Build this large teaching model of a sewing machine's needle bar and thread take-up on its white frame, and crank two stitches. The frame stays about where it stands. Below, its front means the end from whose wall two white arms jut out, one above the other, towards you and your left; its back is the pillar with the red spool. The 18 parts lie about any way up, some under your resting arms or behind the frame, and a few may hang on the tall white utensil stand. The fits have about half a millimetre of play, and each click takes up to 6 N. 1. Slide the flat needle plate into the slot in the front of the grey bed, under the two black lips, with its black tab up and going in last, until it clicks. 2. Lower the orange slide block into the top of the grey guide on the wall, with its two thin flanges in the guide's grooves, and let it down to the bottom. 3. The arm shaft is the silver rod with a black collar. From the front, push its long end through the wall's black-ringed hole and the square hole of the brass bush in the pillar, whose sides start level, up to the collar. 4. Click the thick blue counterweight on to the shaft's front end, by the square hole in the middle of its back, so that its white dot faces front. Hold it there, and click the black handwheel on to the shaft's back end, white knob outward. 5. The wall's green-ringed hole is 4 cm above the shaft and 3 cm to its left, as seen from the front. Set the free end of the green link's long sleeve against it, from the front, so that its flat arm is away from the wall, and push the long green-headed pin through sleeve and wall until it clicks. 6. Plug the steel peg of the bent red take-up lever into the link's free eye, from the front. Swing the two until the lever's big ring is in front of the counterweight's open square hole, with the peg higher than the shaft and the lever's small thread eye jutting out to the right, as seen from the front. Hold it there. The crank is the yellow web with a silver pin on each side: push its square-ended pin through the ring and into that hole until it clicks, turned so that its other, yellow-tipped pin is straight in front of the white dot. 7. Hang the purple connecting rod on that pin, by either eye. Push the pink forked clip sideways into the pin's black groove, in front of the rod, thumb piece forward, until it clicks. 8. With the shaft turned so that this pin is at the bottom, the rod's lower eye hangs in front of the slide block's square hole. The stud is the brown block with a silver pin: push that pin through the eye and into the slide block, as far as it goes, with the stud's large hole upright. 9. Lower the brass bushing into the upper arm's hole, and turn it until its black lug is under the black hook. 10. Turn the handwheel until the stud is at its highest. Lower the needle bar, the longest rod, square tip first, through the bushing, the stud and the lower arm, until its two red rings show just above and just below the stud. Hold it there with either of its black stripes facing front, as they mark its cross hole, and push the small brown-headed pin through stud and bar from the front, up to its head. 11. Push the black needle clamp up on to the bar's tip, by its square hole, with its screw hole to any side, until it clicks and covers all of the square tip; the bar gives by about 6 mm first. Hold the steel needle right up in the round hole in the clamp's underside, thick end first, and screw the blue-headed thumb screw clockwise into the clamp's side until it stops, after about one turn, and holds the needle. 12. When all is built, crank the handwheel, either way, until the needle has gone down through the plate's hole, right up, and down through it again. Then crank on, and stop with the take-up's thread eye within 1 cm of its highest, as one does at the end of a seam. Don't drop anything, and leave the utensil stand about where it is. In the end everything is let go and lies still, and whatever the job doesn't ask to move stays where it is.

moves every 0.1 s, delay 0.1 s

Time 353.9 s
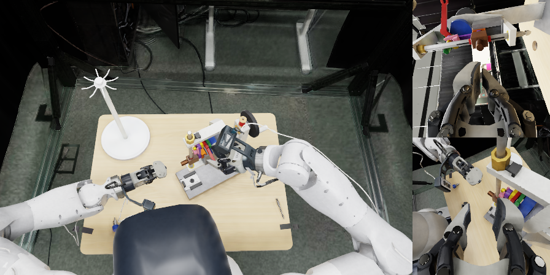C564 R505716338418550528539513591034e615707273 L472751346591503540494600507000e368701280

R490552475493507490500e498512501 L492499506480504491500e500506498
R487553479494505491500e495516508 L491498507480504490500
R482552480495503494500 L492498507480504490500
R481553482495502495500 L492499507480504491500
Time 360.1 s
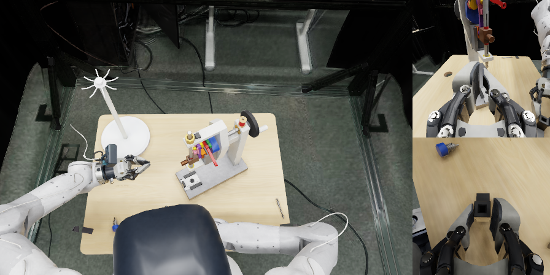C564 R464798313420550534539501592023e593745282 L460756347598491515516505401009e371710283

R525490492504492502490 L512523447503504519519
R538497490505490502490 L508522445503504519523e480487466
R543498487506487504490e536475472 L506521444503504518513e482489465
R540487489507485504490e533472474 L507518448503503516507
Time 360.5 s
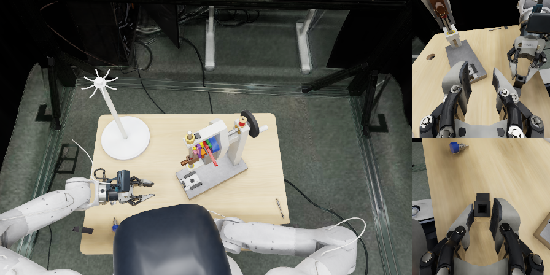C564 R474794309414544526527496596023e601739278 L462766329598517511509513401034e365705273

R534474492508483504490 L509518451502503515500
R517462499508486504490 L514518461501503512500
R505462504506490503490 L519517471501502510500
R498464502505492503490 L524514484501501506500
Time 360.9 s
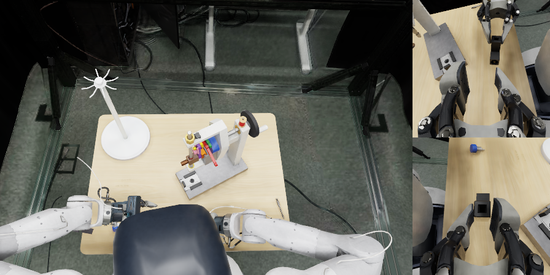C564 R485784306408538510506488599023e611729271 L466774312593536509502518402038e361702266

R500469503504493502490 L527512491500501503500
R500482501502496501490 L517507496
R499493502 L506502497
hold
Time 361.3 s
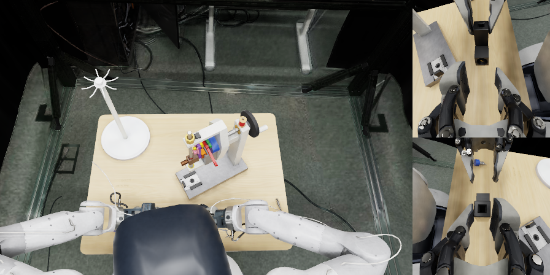C564 R485775307407536505499484599023e612725271 L473778309591540508500519402038e363705269

hold
L504503500
L508505500499501500500
L511507500
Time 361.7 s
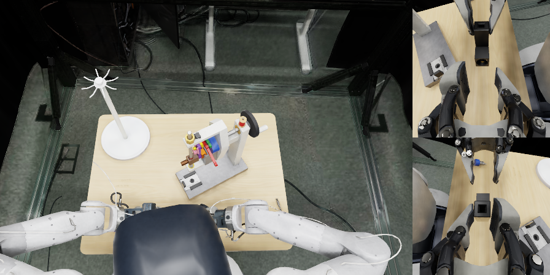C564 R485775307407536505499483599023e612725271 L474778309591540508500519402038e363706270

L510507501
L509505501499500500500
L507504501
L506503501
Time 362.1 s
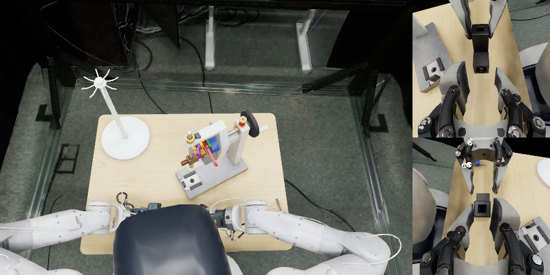C564 R485774306407536505499483599023e612725271 L479780309591540507499518402038e365708274

L505503501
L505502501
L506502501
L506502501
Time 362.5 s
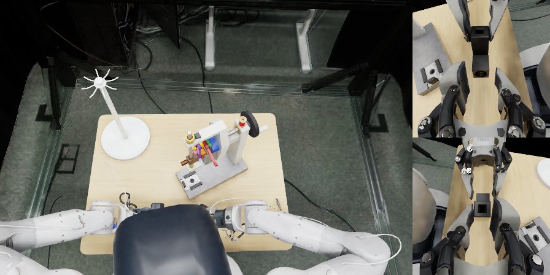C564 R485774306407536505499483599023e612725271 L480781309591541507499518402038e366709275

L504502501
hold
hold
L500500501500500500462
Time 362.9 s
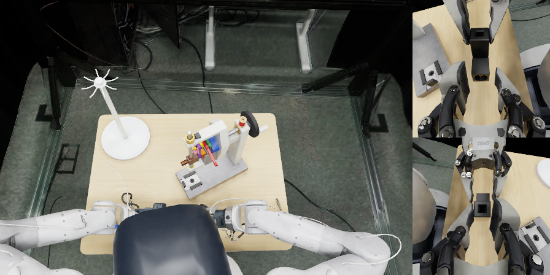C564 R485774306407536505499483599023e612725271 L482782309591540507499518402038e367710276

L500500501500500500462
L500500500500500500475
L500500500500500500477
L500500500500500500477
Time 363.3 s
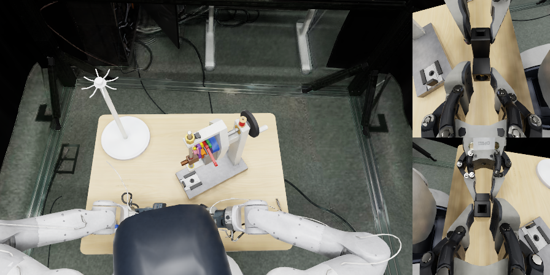C564 R485774306407536505499483599023e612725271 L482782310591540507499518402025e367710276

L500500500500500500477
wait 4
R501500500500500500514
R501500500500500500510
R500500500500500500508
hold
hold
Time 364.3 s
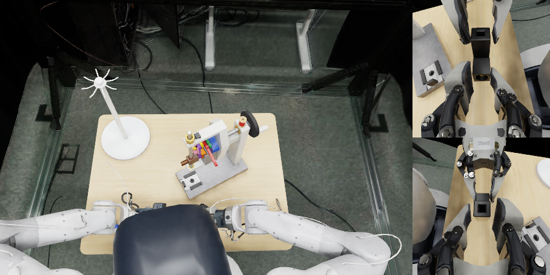C564 R485774306407536505499483599032e612725271 L482782310591540507499518402025e367710276

hold
R507498500
R512496499
R513495500
R507497500
R506497500
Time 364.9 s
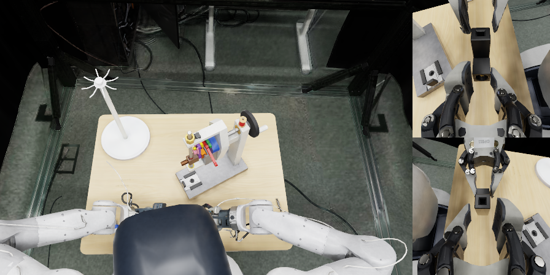C564 R489773306407536505499483599032e614723268 L482782310591540507499518402025e367710276

R507497499
R508497500
R507497500
R506497500
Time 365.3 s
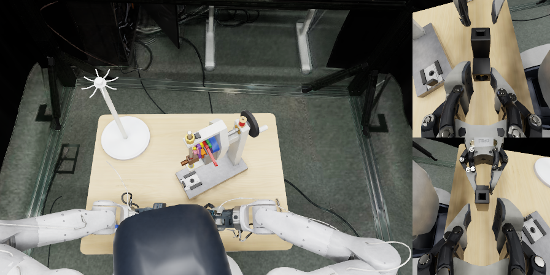C564 R492772306407536505499483599032e615721266 L482782310591540507499518402025e367710276

R506497499
R505498499
R502500500
hold
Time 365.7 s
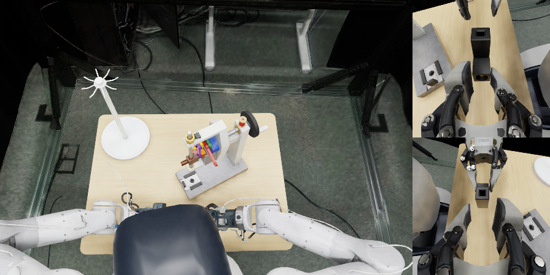C564 R493771306407536505499484599032e616720265 L482782310591540507499518402025e367710276

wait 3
R505497504501502502500 L502502506499497499490
R509494509501505504500 L503504511498495498490
R516489522502512508500 L503509523497488495490
R521485532502518513500 L502513534495482493490
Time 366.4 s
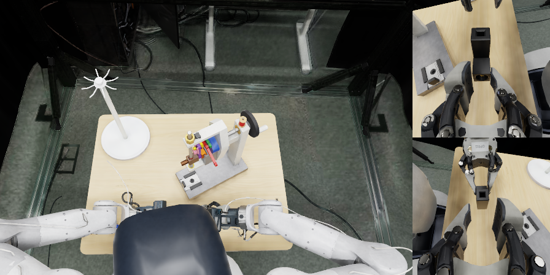C564 R496768311405528513508481598032e617718262 L483783315592537514509515402025e369713277

R528484535503522516500 L497516541494481493490
R531484534503523517500 L493514547495482493490
R536485528502524518500 L493511548496484494490
R539485524502524518500 L494509546497487495490e511520502
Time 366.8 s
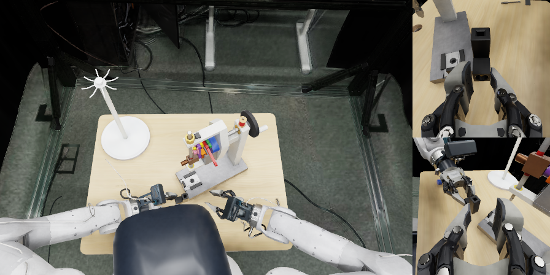C564 R507759324409505541540481590032e619716256 L481788331589531533533506406025e372719279

R544487518502523517500 L499506541498490496490e512519502
R547486515502523517500 L502504537498490497490
R544489511501519514500 L510502526498494498490
R539491507501515511500 L514501519499496499490
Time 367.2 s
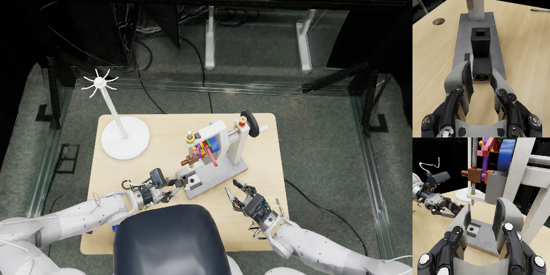C564 R525751332429481568570492571032e620713252 L481791346585528545546500411025e377725281

R534492507501513509500 L516500514
R529493506501511507500 L516499511
R516497503500505504500 L509498507
R505501501 L503497504
